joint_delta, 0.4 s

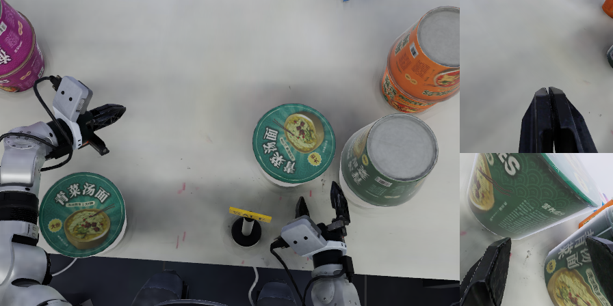R joints 14 -38 27 -21 -11 14 -18, 266 -152 67, 95 14 -27, 29 -68 68, 62. L joints -39 49 -19 36 -42 25 -52, 378 193 96, 59 -65 -47, -59 -75 30, 0. Camera 73 -21 993, 26 2 -96, 9 -100 0

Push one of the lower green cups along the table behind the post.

R506501501494501493499499 L503504504506500497498500
